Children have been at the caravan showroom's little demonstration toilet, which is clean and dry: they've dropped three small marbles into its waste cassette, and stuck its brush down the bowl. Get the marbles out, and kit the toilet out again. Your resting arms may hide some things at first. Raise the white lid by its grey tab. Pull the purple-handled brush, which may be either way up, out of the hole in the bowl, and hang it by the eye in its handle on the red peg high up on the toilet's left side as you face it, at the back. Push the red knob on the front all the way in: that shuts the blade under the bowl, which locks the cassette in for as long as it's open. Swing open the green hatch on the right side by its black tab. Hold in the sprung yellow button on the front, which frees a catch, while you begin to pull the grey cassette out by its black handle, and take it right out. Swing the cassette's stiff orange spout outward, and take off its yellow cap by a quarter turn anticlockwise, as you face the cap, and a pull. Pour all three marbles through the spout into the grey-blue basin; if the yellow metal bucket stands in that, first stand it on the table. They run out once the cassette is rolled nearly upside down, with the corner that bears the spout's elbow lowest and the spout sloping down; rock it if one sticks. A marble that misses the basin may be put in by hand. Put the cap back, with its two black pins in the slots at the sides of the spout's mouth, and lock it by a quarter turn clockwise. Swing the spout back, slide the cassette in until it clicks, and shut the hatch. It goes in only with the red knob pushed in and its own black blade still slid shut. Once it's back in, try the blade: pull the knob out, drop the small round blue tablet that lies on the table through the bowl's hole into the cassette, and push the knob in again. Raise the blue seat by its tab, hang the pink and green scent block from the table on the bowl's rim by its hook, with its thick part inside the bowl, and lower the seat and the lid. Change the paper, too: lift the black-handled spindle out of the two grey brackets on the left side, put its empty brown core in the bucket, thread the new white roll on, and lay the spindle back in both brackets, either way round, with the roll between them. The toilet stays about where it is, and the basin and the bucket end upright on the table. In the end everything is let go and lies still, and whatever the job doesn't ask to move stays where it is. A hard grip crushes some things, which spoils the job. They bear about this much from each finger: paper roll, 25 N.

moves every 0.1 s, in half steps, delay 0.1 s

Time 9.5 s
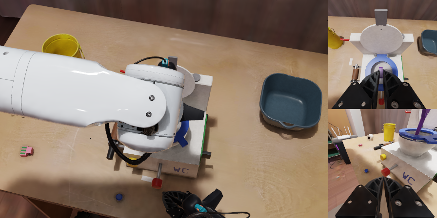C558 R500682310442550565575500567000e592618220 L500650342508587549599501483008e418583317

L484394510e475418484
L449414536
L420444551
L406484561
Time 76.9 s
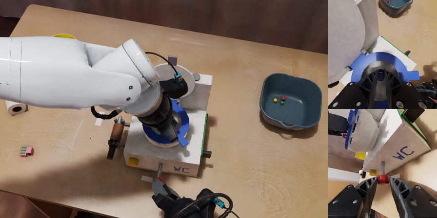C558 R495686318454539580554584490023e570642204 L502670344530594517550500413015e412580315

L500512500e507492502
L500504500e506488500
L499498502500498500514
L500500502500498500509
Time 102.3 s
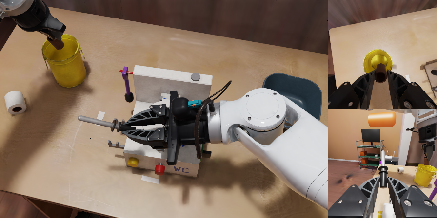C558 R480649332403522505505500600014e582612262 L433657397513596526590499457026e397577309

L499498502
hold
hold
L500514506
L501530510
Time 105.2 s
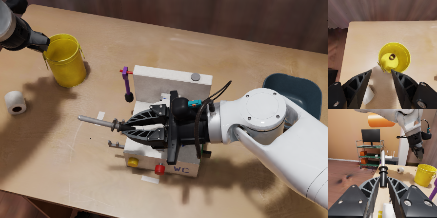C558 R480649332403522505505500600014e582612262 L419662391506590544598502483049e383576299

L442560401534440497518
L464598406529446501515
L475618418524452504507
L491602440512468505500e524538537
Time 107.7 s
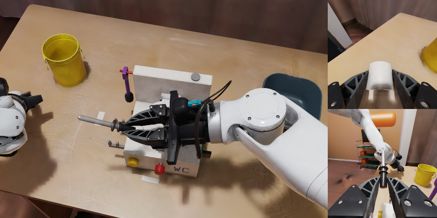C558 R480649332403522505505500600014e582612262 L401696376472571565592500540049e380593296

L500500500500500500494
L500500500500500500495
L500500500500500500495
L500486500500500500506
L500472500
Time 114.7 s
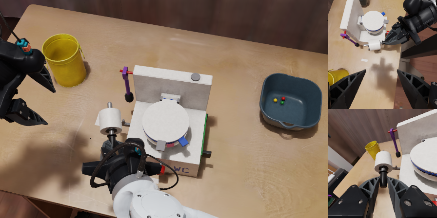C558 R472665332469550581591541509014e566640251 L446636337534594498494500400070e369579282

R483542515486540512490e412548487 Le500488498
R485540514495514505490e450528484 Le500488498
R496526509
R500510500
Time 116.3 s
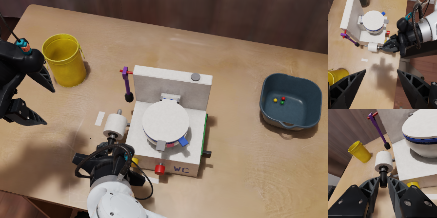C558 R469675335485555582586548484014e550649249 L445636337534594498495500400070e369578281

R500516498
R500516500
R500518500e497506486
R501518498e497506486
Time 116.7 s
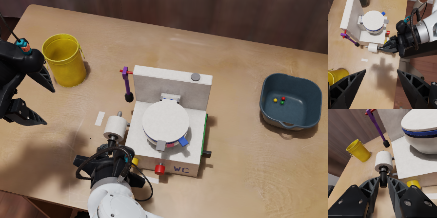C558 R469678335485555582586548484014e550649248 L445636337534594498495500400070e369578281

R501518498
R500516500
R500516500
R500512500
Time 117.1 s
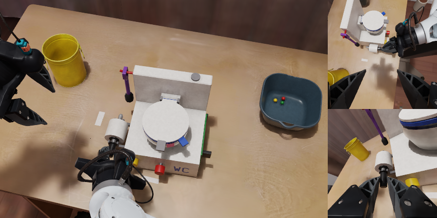C558 R469681335485555582586548484014e549650246 L445636337534594498495500400070e369578281

R500512498
R501510498
R501506498
hold
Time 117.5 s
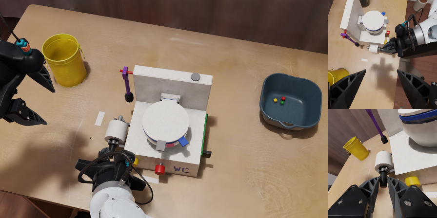C558 R469682335485555582586548484014e549650246 L445636337534594498495500400070e369578281

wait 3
R500506500
R500508500
R500504500500500500514
R500502500500500500513
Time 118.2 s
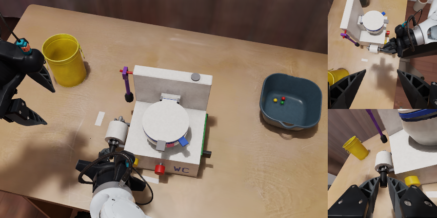C558 R469683335485555582587547484015e549650246 L445636337534594498495500400070e369578281

R500502500500500500510
hold
hold
hold
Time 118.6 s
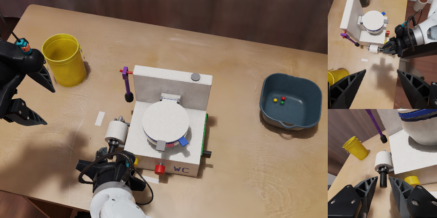C558 R469683335485555583587547484026e549650246 L445636337534594498495500400070e369578281

hold
R502492485
R505482472
R507464455500500500510
R508452444500500500510
R506448445500498502520
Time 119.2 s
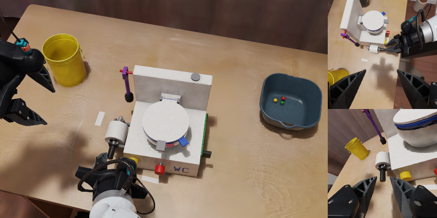C558 R471678329486555583587547483032e551650244 L445636337534594498495500400070e369578281

R504470468500498502515e511500487 Le500500498
R505470472500500500508e507502486
R505480480
R498490492
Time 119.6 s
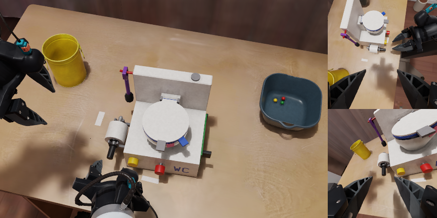C558 R472672321486555582587547484049e554650241 L445636337534594498495500400070e369578281

R502500500
hold
hold
hold
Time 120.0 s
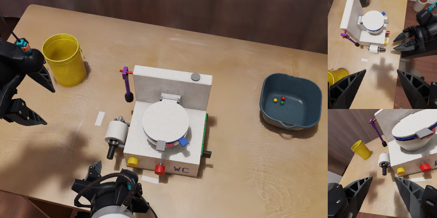C558 R472671321486555582586548484049e554651240 L445636337534594498495500400070e369578281

hold
hold
hold
hold
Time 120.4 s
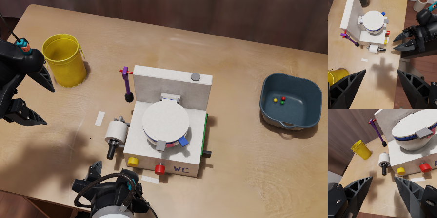C558 R472671321486555582586547484049e554651240 L445636337534594498495500400070e369578281

hold
hold
hold
hold
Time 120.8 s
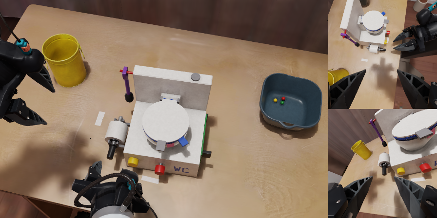C558 R472671321486555582586547484049e554651240 L445636337534594498495500400070e369578281

done
